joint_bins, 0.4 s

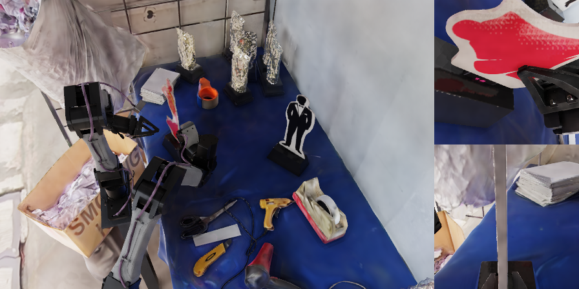R joints 50 138 83 38 -63 -14, 244 328 110, -39 91 -13, 92 39 0, 3. L joints 90 87 40 -64 66 56, 154 355 128, 91 -15 -38, 23 -59 78, 80. Camera 192 -510 1101, 14 61 -78, 98 -22 0

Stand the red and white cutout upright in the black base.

128 133 128 133 128 128 0 128 128 128 128 128 128 229
